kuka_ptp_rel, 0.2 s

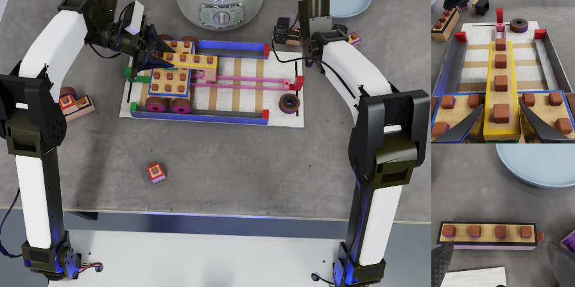R joints 10 123 95 -16 14 15, 578 -234 80, 70 -10 -71, -13 -99 0, 87. L joints -7 136 119 -64 58 81, 470 102 108, -4 -86 -51, -100 4 0, 31. Camera -2 -28 795, 35 2 -94, 3 -100 -1

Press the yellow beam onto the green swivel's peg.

R: GRIP(88.2)
L: PTP_REL {A1 0.07, A2 0.10, A3 -0.76, A4 0.90, A5 -0.60, A6 -0.51}
L: GRIP(0.0)
